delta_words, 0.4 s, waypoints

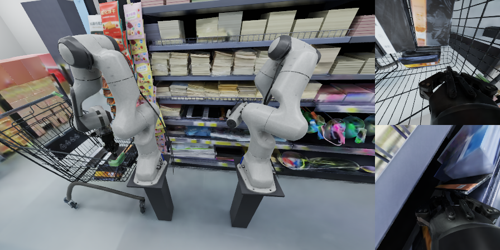R 457 617 1022, 56 21 80, 40 78 -48, 22. L -543 690 638, 19 92 -35, 93 -28 -23, 1. Camera 689, -3 58 81, 100 6 0

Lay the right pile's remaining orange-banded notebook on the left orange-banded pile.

R right 3 up 7 near 9 tipaway 12 cw 5 tipleft 18 close 1 L right 0 open 1
